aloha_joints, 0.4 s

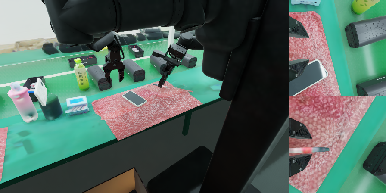R joints -40 -28 64 -105 -106 55 -69, 358 1 26, 28 17 -94, 53 -85 0, 34. L joints -67 91 -79 -130 112 48 36, 358 316 145, 39 -10 -91, -27 -96 -1, 47. Camera -377 595 552, 70 -45 -55, -54 -84 0
[-1.174, 1.580, -1.380, -2.265, 1.956, 0.833, 0.630, 0.44, -0.695, -0.492, 1.118, -1.838, -1.854, 0.962, -1.205, 0.31]

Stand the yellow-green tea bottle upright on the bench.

[-1.142, 1.587, -1.414, -2.244, 1.885, 0.651, 0.644, 0.58, -0.662, -0.591, 1.045, -2.001, -1.973, 0.894, -1.359, 0.32]
